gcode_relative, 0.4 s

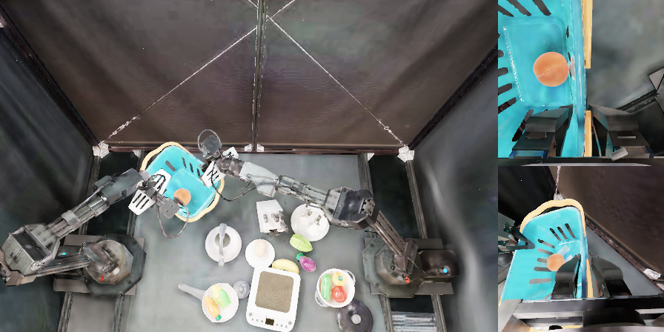R 300 174 164, 41 67 -62, 78 -61 -14, 14. L 196 318 131, 12 -7 -99, -78 60 -14, 19. Camera -213 38 1242, 43 -1 -90, 0 -100 2

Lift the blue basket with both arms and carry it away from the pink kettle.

T1 G91 G1 X0.2 Y0.0 Z-10.8 A0.3 B-0.1 C0.2 S0.0
T2 G91 G1 X0.4 Y-0.1 Z-12.1 A0.0 B0.0 C0.0 S0.0
